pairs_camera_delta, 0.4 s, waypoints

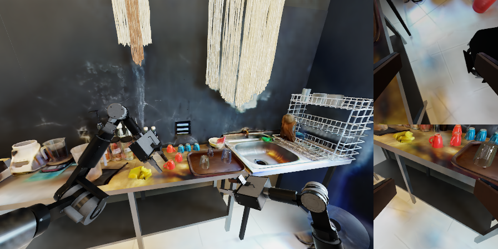R 189 285 590, -64 19 74, 71 -23 67, 74. L -114 188 591, 57 81 17, -17 31 -93, 74. Base. Head 0 19. Camera 612, 0 -95 -32

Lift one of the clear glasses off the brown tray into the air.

L: position x=+0 y=+0 z=+0 rotation rx=+0.1 ry=+0.0 rz=+0.0 | base forward=+19 left=-4 turn_left=+0.0
